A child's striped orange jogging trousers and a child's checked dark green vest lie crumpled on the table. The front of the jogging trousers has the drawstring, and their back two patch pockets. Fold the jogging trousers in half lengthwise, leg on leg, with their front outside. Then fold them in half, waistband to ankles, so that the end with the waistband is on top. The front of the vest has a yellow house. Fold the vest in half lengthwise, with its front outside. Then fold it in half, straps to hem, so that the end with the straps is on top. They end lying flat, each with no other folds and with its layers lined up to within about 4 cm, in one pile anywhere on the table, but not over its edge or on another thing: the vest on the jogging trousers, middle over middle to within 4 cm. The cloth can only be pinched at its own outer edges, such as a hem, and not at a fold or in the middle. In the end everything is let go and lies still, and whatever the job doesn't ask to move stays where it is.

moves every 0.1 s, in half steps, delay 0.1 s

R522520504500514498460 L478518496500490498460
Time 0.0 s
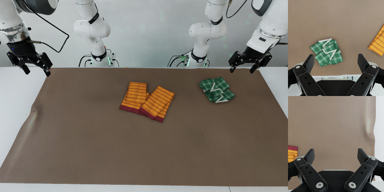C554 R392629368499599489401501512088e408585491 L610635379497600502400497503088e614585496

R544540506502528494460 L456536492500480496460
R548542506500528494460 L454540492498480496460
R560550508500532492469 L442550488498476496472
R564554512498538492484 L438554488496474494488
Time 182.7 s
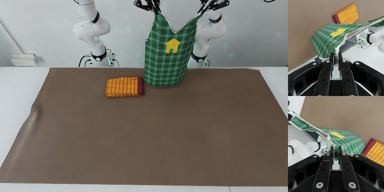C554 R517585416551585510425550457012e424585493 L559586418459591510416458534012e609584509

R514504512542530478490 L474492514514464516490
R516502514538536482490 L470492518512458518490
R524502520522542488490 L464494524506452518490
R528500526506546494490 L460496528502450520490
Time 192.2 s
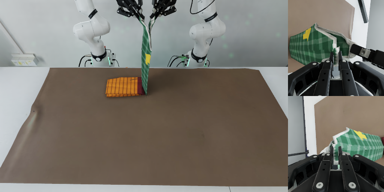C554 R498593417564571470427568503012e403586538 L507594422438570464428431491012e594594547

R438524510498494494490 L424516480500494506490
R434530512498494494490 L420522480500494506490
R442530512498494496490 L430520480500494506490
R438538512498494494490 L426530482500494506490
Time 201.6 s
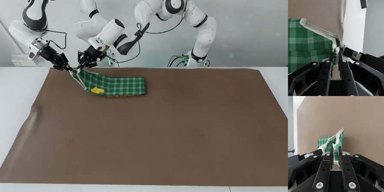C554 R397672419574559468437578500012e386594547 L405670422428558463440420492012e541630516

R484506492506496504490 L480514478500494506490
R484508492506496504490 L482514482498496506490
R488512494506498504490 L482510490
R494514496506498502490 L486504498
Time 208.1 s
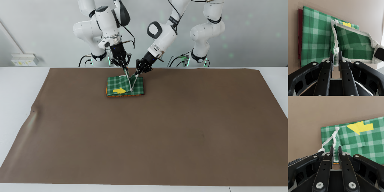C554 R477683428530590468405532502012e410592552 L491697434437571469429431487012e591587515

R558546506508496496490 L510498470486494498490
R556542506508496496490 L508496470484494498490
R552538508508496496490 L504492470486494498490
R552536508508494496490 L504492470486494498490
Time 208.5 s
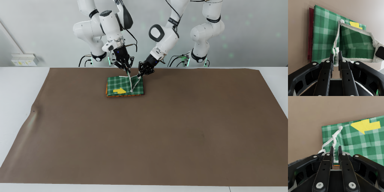C554 R480687428530590468405532502012e411590548 L494701434438572469428432487012e589588518

R552536508508494496490 L502490468486494500490e456526566
R550534508506496496490 L500490468486494500490
R550534508506496496490e518480450 L498488468486494500490
R548534508506496496490 L496488468486496500490
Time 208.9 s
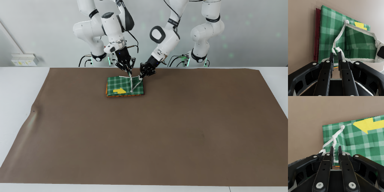C554 R482689429530590468405532502012e412589546 L496704434438572468428432486012e587589521

R546534508508496496490 L496488468486496500490
R540530504508496498490 L494486468488496500490
R534526504508496498490 L494484470488496498490
R534522502506496496490 L492484472488496498490
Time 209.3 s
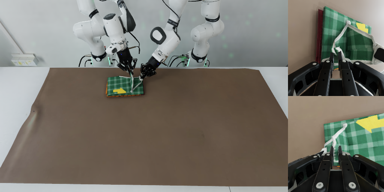C554 R484691429530590469405532502012e413588544 L496704434438572468428432487012e586590522

R532518502506496496490 L492482474488496498490
R532518502506496496490 L492482474488496498490
R532518504506496498490 L492482472488496498490
R532518504506494498490 L492482474488496500490
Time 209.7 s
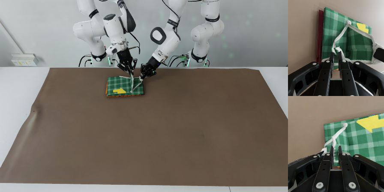C554 R484691429531590469406533502012e413588543 L496704433438572467428432487012e585590523

R528516504506494498490 L492482478490496500490
R520512502506496498490 L492484482492496500490
R510508500 L494486488494496500490
L494488492
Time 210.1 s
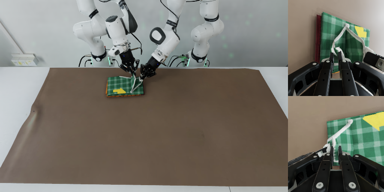C554 R488694430532590472406534502012e414586539 L496703431439571464428432489012e582592527

R498498498 L496492494
R494494498 L498496498
R494494500
R494496502
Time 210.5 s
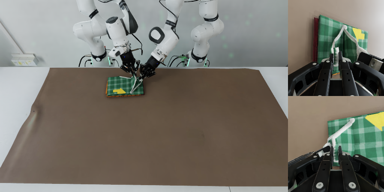C554 R488693429532590472406534501012e414586538 L495702431440570462428432489012e581593529

R496496504
R496496504
R496496504
R496496504
R496496504
R496496504500500500517 L500500502502502500517
R496496504500500500517 L500500502502502500517
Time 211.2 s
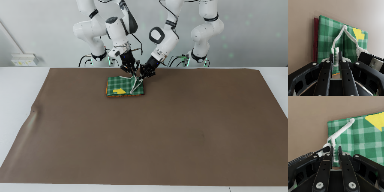C554 R488693429532590472406534501016e414586538 L495702430440570462428432489017e581593528

R496496504500500500517 L500500502502502500517
R496498504500500502508 L500500502502502500506
R496498504
R496500504
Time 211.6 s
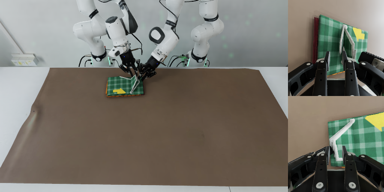C554 R488693429533590472406534501028e414586539 L495702431439570463428431488028e581593528

R496502502
R496502502
R496504500
R496504500
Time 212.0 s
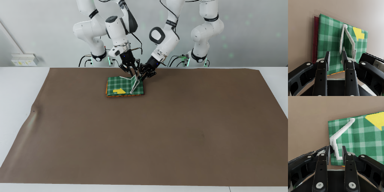C554 R488693430533590472406534501028e414586539 L495702431439570464428431488028e582592527

R496504500
R496504500
R496502498
R502462498 L520472512
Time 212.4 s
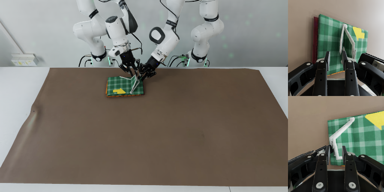C554 R488693430532591473406534501028e414587540 L495702430439570464428432489028e584591527

R502462496 L530464518
R506426496 L546450534e586472516
R506436494 L550466546
R488438480 L566470538508498496500
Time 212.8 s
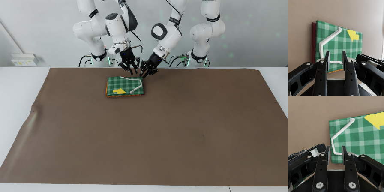C554 R488687431531591472406533500028e413588543 L500694431438569463428431491028e591589527

R468448466504502498500 L578470526510498494500
R454454456506502498500 L584462514508496494500
R442464446508500498500 L586462504508496496500
R434476438508496498500 L586462498508496496500
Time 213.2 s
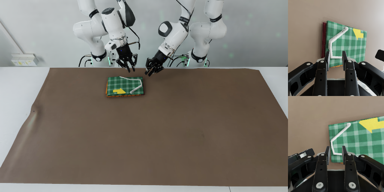C554 R482681427531591473406533503028e412589547 L509692431441574467425435488028e600587530

R428484434510496498500 L586464494508496494500
R446492444508496500500 L570468500506496496500
R448496442510496500500 L570472498506496494500
R448500438510494500500 L572474494508498494500
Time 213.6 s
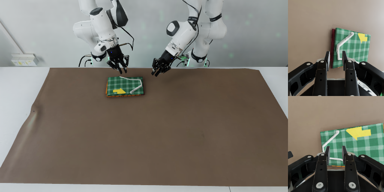C554 R471678421531592475406533504028e412588545 L519689428444577470422438486028e603588536

R440502428512494498500 L580474486510498492500
R450506432512496498500 L570476490508496494500
R448508428512496498500 L570476488508494494500
R444510424512494500500 L570476490508496492500
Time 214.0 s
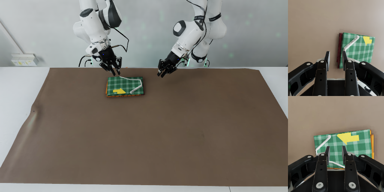C554 R461677415531592478406533504028e413587541 L528687423447581475420442485028e603589538

R434508420514494500500 L576474488508496492500
R446508428512496498500 L564474492508496494500
R442510424512496498500 L562470490508496494500
R438512422512496498500 L562468488508496492500
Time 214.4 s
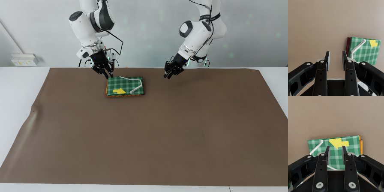C554 R452676408531593482406533505028e413585534 L538687420450584478417446483028e602589538

R430512418514494500500 L568466484510496492500
R442512426512494500500 L556468488508496494500
R438514422512496500500 L556468488508496494500
R434516420512496500500 L558468488508496492500
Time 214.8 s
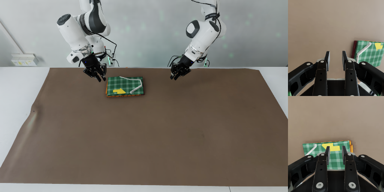C554 R442675402531594486405532505028e413583527 L547685416454587482415451481028e601589537

R424516416512496500500 L564468484510496492500
R436516426512494498500 L552472486510496494500e496500498
R434518424512494498500 L552472484510496494500e498498490
R430520420512494500500 L552476482512496494500
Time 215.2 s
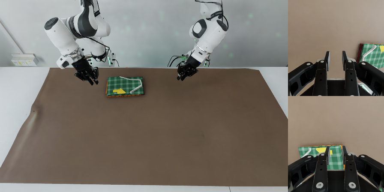C554 R432674394532594490406532506028e412582517 L558682412459590485412456480028e600588535

R420520416512496500500 L556476478514498494500
R432522424510496500500 L544480480512496496500
R428522422512496500500 L546480476514498496500
R426524420512494500500 L550480476514498494500
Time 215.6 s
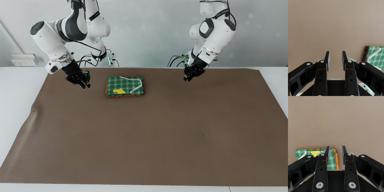C554 R423674388532595493405532507028e411582509 L566680409462592488411460478028e601587531

R420522416512494500500 L554478474514498494500
R428524424510496500500 L546478478512498496500
R434528426510496500500 L538480480512498496500
R442530434510496502500 L532482484512498496500
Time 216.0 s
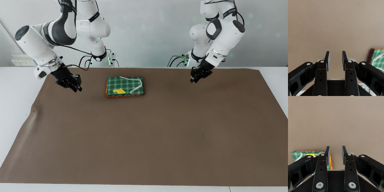C554 R414673382532595496406532507028e409583500 L575679404465593492410464477028e601586526

R448528438510494502500 L528482488510498496500
R452528444508494502500 L524482490510498498500
R458528448506496500500 L520482494508496498500
R462530454506496500500 L516484496508496498500
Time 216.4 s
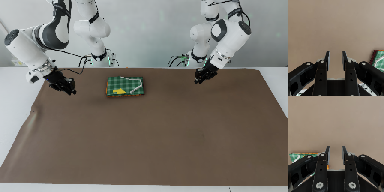C554 R408672377531595498405531507028e408584494 L579678402467594495409467477028e602585522

R466530458506496500500 L512484498508496498500
R468530460506496500500 L510484500508496498500
R468530460506496500500 L510484500508496498500
R468532460506496500500 L510484500506496498500
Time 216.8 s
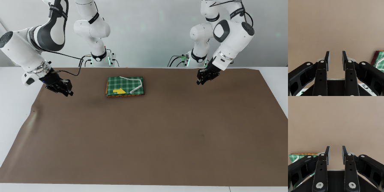C554 R406672375532595499405532508028e407585491 L582677400468595496408468476028e603585520

R470532462506496502500 L508484502506496500500
R476534466504494502500 L504486504506496500500
R480534468504494502500 L500486506506496500500
R484534472504496500500 L498486508506496500500
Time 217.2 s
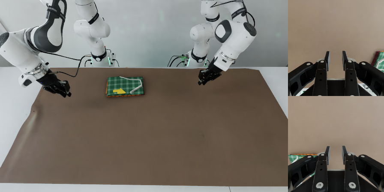C554 R404672374531595500405531508028e407586489 L583677400468595497408469476028e603585519

R484532472 L498486508
R484532474 L498486508
R486532476 L498488506
R490530482 L500492504
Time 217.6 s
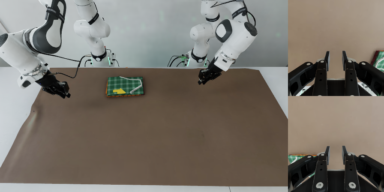C554 R403673372531595500405531507028e406587487 L583676400468595498408469474028e603585518

R496524490 L500496504
R500514496
hold
R502496504
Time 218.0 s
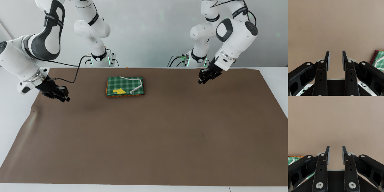C554 R402677370531595503405531507028e406588483 L583675400468595499409469474028e603585518

R502492506
R502494506
R502496508
R502496508
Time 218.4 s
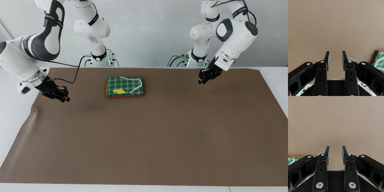C554 R402677370531595503405531507028e406588483 L582676400468595499409469474028e603585518

R502496508
R502496508
R502496508
R502498508
R502502506
R502504506
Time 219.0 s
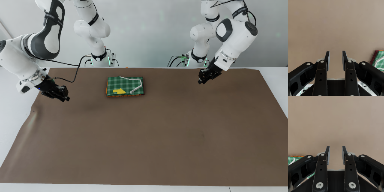C554 R402676370531595502405531507028e406588483 L582676400468595499409469474028e603585518

R500504504
hold
hold
hold
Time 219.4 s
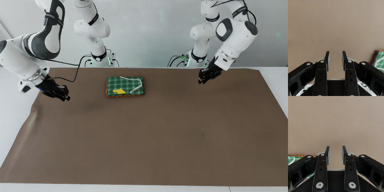C554 R402676371532595503405531507028e406588484 L582675400468595499409469474028e603585519

hold
hold
hold
hold
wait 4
